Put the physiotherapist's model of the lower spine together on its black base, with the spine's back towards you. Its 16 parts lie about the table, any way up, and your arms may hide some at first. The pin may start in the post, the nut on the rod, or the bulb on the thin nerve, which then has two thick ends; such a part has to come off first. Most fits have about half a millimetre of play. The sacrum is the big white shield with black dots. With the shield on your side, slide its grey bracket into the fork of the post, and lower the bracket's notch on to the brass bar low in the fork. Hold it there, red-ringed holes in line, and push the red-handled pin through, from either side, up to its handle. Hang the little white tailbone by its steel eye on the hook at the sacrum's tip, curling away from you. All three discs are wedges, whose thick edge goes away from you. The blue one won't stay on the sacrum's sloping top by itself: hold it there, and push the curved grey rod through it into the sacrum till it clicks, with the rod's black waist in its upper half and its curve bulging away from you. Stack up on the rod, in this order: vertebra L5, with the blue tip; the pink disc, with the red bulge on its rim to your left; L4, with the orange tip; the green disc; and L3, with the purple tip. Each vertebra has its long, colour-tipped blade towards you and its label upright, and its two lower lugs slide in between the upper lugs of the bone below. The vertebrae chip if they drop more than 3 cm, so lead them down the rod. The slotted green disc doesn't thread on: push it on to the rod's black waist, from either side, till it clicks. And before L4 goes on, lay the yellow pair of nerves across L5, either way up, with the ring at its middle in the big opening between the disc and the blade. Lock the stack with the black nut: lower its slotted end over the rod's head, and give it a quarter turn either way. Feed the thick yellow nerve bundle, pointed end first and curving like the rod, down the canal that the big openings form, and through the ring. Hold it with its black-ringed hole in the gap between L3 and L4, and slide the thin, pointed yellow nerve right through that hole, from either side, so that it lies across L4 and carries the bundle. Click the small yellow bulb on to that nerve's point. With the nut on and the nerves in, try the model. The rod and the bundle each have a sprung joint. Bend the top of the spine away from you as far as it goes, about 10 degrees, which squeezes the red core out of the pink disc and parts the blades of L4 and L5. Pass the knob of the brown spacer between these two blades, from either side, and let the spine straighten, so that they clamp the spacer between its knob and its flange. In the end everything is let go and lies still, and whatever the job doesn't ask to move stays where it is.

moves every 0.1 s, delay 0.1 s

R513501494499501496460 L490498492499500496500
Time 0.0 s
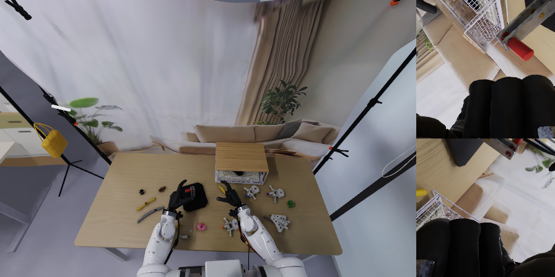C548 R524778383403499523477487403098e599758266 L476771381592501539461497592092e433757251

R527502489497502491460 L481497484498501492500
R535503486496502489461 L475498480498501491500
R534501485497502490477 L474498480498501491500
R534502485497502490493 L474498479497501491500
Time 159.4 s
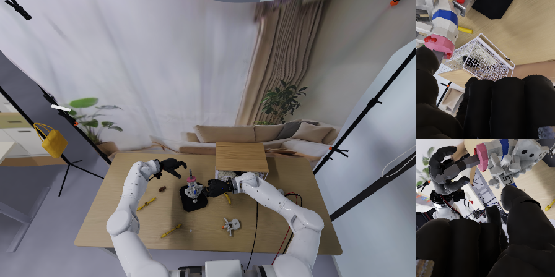C548 R504749377450584521586547518017e613718317 L463755407569563464539509591054e416710313

L499498501
L500498501
L500498501
L499498501
L499498501
L499498501
L500498501
L500498501
L499498501
L499498501
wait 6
R505501499497500503500 L495505498500497504476
R510503498495501507500 L489511497500494508476
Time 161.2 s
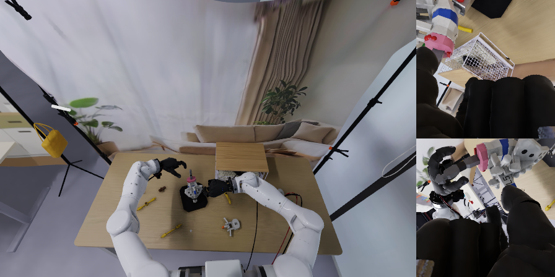C548 R505749376448583519585549518017e614718316 L462755408568565466537510592043e414710311

R517506499493503511500 L483517493499492511492
R519508497491503513500 L481521490499490513500
R521510497490503513500 L480521489499490514500
R521510497490503514500 L481522489499490514500
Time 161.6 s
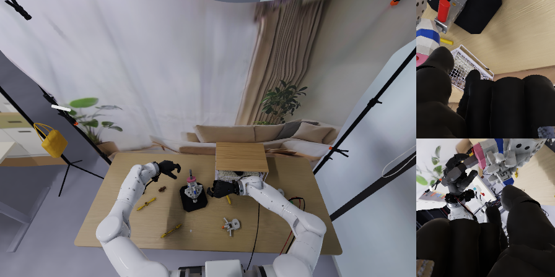C548 R511750375434575511575565509017e616722312 L453762406559576474520517596032e407709305

R521510497491503513500 L482522490499490514500
R520510497491503513500 L481522489499490514500
R516507498492502510500 L481522489499490514500
R513507499494502507500 L481523489499490515500
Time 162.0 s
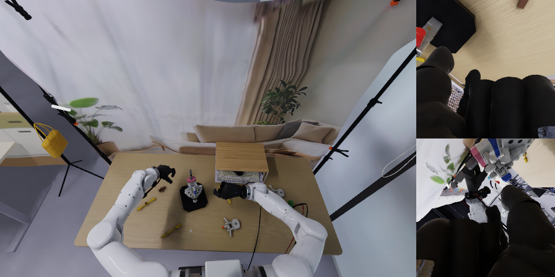C548 R519753374422563504563578497017e618725308 L444770403546587482500520598032e403708299

R507503500497501504500 L481523489499490515500
R503502500 L482523490499490514500
L481523490498490514500
L481523489498490514500
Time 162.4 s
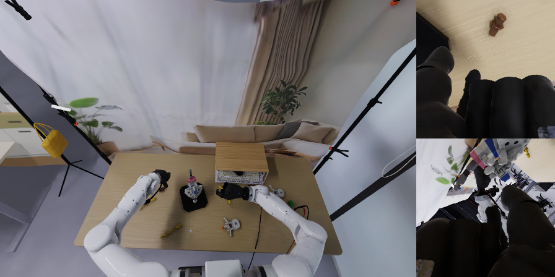C548 R521754374420560503560580494017e618727307 L435779400528595486480520596032e401708297

L482523490499490514500
L483524490499490514500
L482524490498490514500
L482524490498490514500
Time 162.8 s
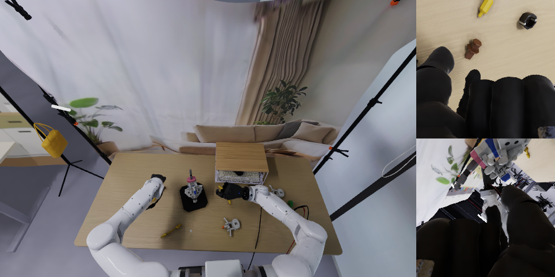C548 R521754374420560503560580494017e618727307 L426787396510599488461515591032e403709299

L481524491499490514500
L482523491499490513500
L488516493498494509500
L490513495499495507500
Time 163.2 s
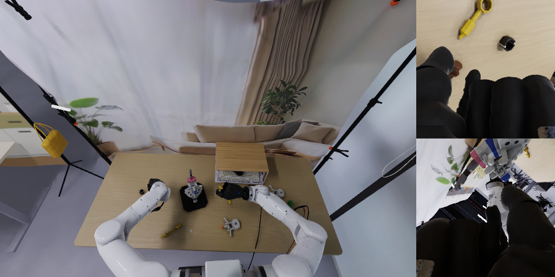C548 R521754374420560503560580494017e618727307 L420795393494599486448509585032e407712302

L488511496500494507500
L490512495499495507500
L492511496499497506500
L495508497499498504500
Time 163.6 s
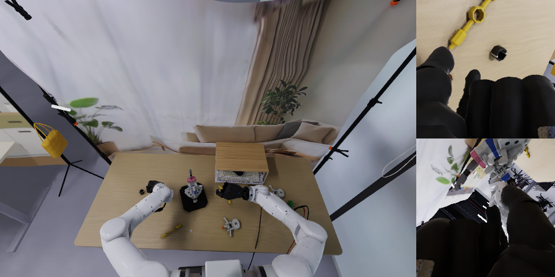C548 R521754374420560503560580494017e618727307 L416798393486598485441504581032e409714305

L495507496499497503500
L494507497500497503500
L494507497500498504500e504509500
L494507496499498504500
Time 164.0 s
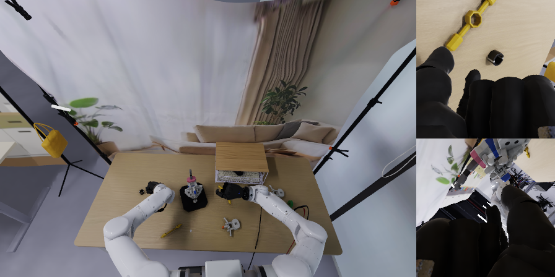C548 R521754374420560503560580494017e618727307 L413800392481597485439501579032e411715306

L497507496499497502500
L498504498
L499503499
L499502498
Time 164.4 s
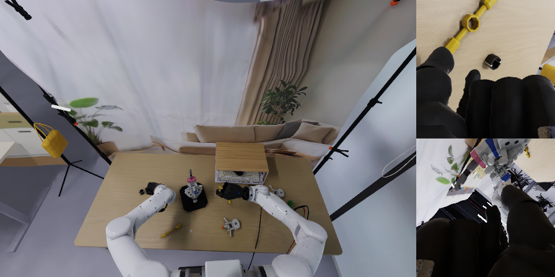C548 R521754374420560503560580494017e618727307 L413801391480597484436500577032e412717306

L499502498
L500502498
L500502498
L499502499
L499502499
L500502498
L500502498
L500502499
L500501499
L500501499
L497514496
L494527494
L493533491
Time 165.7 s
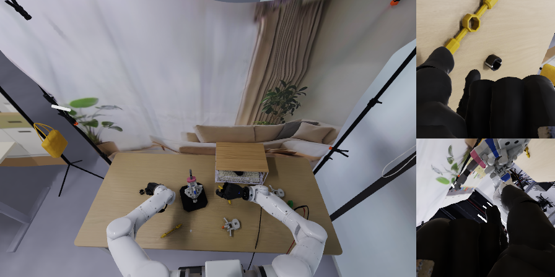C548 R521754374420560503560580494017e618727307 L411806391480597484437500577032e413719306

L493530492499500501500
L495520494
L497514495
L500508500500500500491
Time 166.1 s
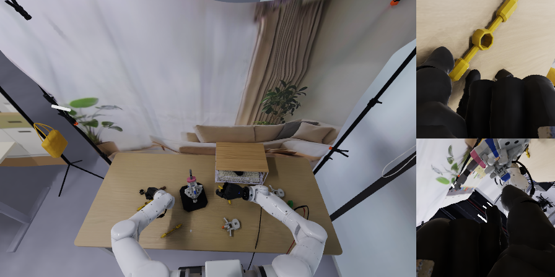C548 R521754374420560503560580494017e618727307 L409814389480596483437500577032e416723306

L503506501499500500491
L504505502500500500487
L503505502500500500491e505509498
L501504501500500500491e503508497
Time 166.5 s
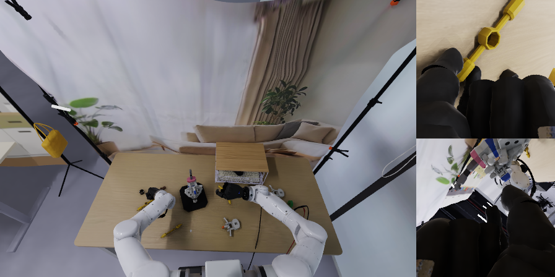C548 R521754374420560503560580494017e618727307 L411815390479596483437500578014e417725306

L501504498499499499494
L500503497
L500503497
L500503497
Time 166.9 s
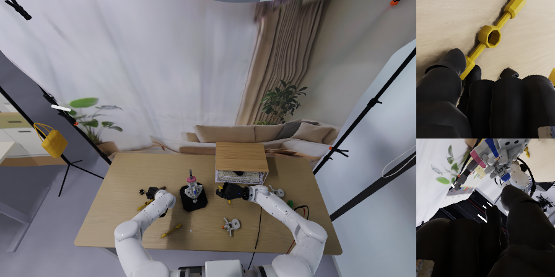C548 R521754374420560503560580494017e618727307 L411815390480596483436500577013e417725306

L500503497
L500503497
L500491497
L500479498
L500470503
L501469505
L501481503
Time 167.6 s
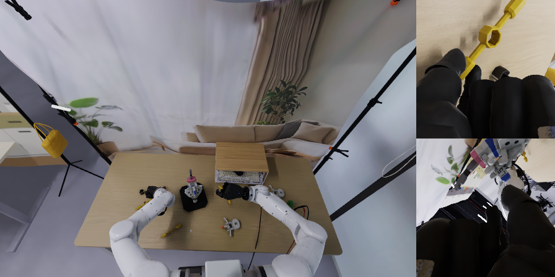C548 R521754374420560503560580494017e618727307 L411807389480596481436502577013e414722305

L501492503
L500498501
L500498501
L500498501
L500498501
L499498501
L499498502
L499498502
L500498502
L500498501
L500498501
L500498501
L506485500502504497500
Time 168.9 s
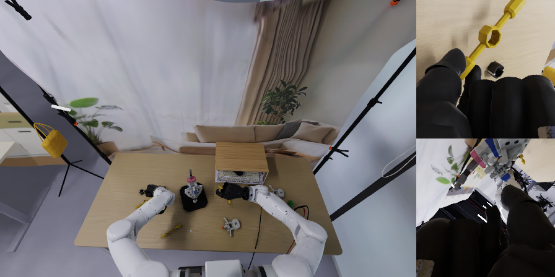C548 R521754374420560503560580494017e618727307 L411805389480596482436501577013e411719304

L512473498502507494500
L520460497502509490500
L526453496503511488500
L530450495503511489500
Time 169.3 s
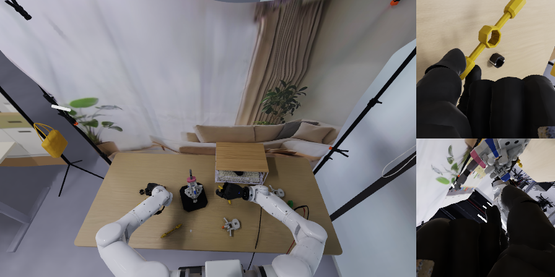C548 R521754374420560503560580494017e618727307 L418792387490599486447507584013e404713298

L532452493502511490500
L537456492502511491500
L538458491502509492500
L542464488501508494500
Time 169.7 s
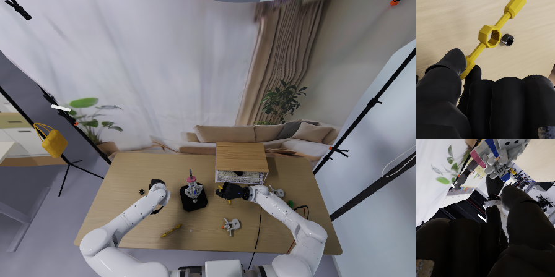C548 R521754374420560503560580494017e618727307 L432775384501599488460512591013e399707293

L544466488501508496500
L541473489500506497500
L536477492500505498500
L533480493500505499500
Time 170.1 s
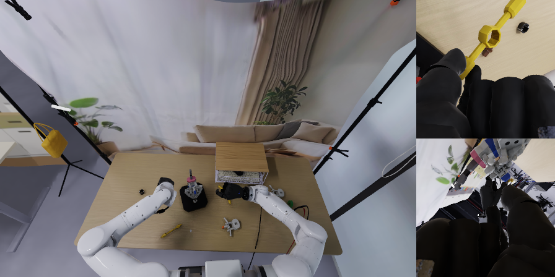C548 R521754374420560503560580494017e618727307 L448765379505599487468514594013e399704295

L533481494500504499500
L534481494500504500500e511502515
L535481494500504500500e513502517
L537484495500504500500
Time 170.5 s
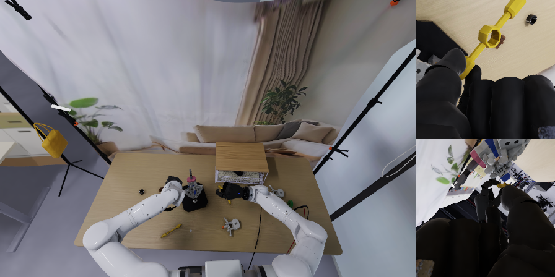C548 R521754374420560503560580494017e618727307 L461758376504599485473515595013e403704301

L536484497499504501500
L536484497499504501500
L534486505499502503500
L533489512497502505500
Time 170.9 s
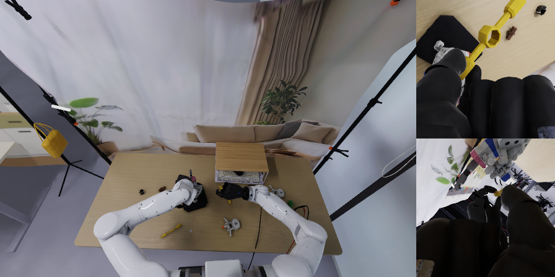C548 R521754374420560503560580494017e618727307 L475752376500599483477517596013e412702311

L533490515497502505500
L527493523497500506500e539480528
L523497529497499508500e543478526
L518496532498499509500
